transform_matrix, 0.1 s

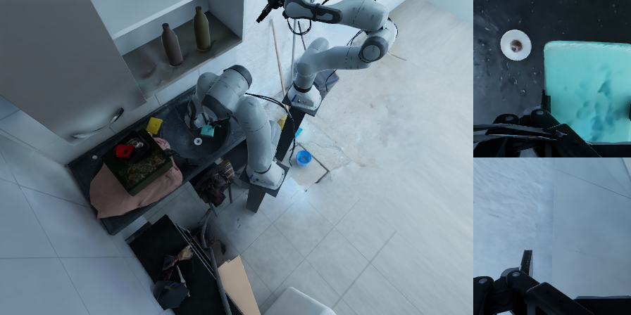R 353 -367 418, 52 -1 -85, 0 100 -1, 87. L 416 191 -2, -1 1 -100, -92 -40 1, 66. Camera -108 773 1307, 18 -34 -92, -88 -47 0
right matrix: -0.855 0.003 0.519 0.353 -0.004 1.000 -0.013 -0.367 -0.519 -0.014 -0.854 0.418; gripper: 0.087
left matrix: 0.395 -0.919 -0.012 0.416 -0.919 -0.395 0.010 0.191 -0.014 0.007 -1.000 -0.002; gripper: 0.066

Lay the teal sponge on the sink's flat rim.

left matrix: 0.395 -0.919 -0.018 0.382 -0.919 -0.395 0.015 0.178 -0.021 0.011 -1.000 0.050; gripper: 0.025
